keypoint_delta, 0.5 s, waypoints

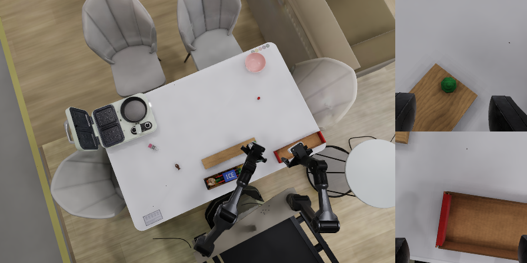R 501 1335 67, -21 93 31, 82 0 57, 75. L 322 1396 110, 36 75 56, 85 -2 -52, 45. Camera 1497, -1 99 15, 100 1 0

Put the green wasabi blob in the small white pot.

R500501499497499498505499502 L510505509489499511495497501
